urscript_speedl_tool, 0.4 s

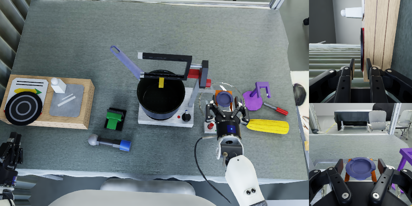R 248 851 343, 8 26 96, 100 0 -8, 75. L -489 899 215, 7 1 100, 0 100 -1, 26. Camera 988, 0 93 36, 100 0 0

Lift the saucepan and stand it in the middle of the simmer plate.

speedl(in_tool([0.000, 0.000, 0.000, 0.00, 0.00, 0.00]), a=5) # right
rq_move(35) # right
speedl(in_tool([0.000, 0.010, 0.018, 0.00, 0.00, 0.00]), a=5) # left
rq_move(181) # left
